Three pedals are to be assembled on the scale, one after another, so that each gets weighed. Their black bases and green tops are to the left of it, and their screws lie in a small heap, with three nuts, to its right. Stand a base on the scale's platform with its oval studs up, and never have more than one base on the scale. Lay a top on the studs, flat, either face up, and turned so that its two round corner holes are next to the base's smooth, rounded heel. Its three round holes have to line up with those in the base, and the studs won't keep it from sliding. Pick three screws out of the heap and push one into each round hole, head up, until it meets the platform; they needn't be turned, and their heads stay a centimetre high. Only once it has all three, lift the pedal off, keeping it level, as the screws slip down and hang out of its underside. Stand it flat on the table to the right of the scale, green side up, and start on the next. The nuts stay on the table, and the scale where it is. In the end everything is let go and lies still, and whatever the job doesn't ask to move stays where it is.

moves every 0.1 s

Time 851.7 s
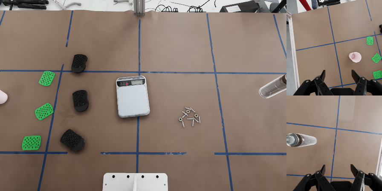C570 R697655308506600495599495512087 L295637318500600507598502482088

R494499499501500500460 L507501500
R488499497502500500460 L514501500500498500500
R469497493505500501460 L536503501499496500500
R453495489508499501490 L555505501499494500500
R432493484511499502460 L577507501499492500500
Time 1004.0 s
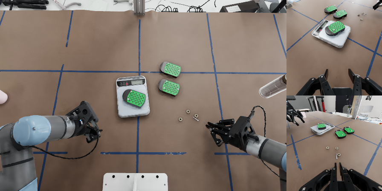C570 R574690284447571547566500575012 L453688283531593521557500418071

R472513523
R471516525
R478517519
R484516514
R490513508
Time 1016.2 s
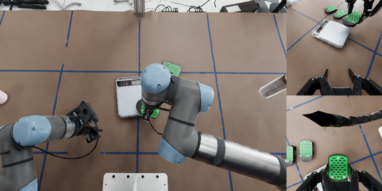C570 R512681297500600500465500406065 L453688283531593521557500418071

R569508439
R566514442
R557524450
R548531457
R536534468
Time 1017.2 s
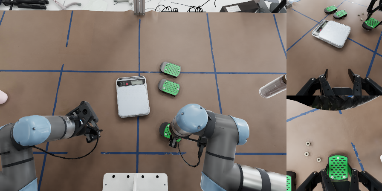C570 R536695275500600500465500406065 L453688283531593521557500418071

R501513499
R501509500
R500506500
R500504500
R500503500
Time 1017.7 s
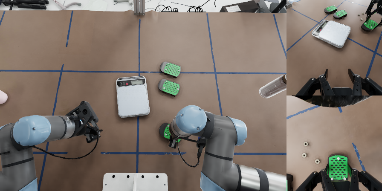C570 R536697275500600500465500406065 L453688283531593521557500418071

hold
hold
hold
hold
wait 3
R500499500500500500514
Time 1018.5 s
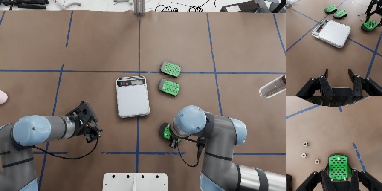C570 R536698275500600500465500406065 L453688283531593521557500418071

R500499500500500500513
R500499500500500500513
R500499500500500500513
R500496500500500500513
R500494500
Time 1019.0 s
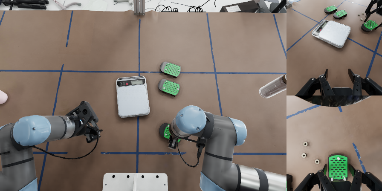C570 R536698275500600500465500406078 L453688283531593521557500418071

R500484500
R500475501
R501463501
R501453501
R501450501
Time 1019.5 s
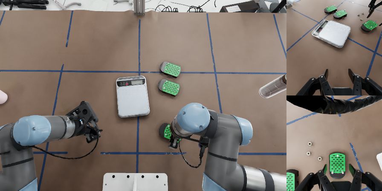C570 R536689275500600500465500406078 L453688283531593521557500418071

R501450501
R501459501
R501467501
R501479501
R500487501
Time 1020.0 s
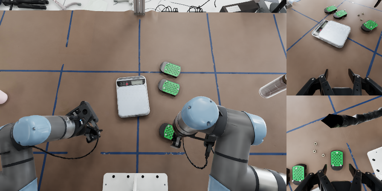C570 R536678275500600500465500406078 L453688283531593521557500418071

R500493501
R500496501
hold
hold
hold
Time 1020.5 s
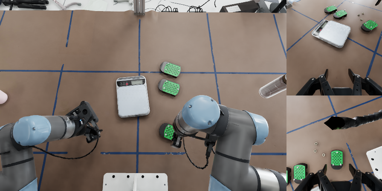C570 R536676275500600500465500406078 L453688283531593521557500418071

hold
hold
hold
hold
hold
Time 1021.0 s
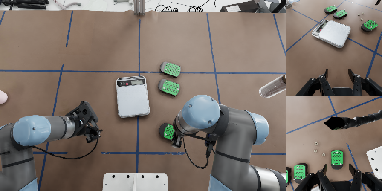C570 R536676275500600500465500406078 L453688283531593521557500418071

hold
hold
hold
hold
hold
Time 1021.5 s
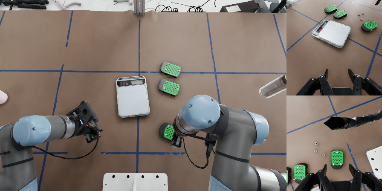C570 R536676275500600500465500406078 L453688283531593521557500418071

done
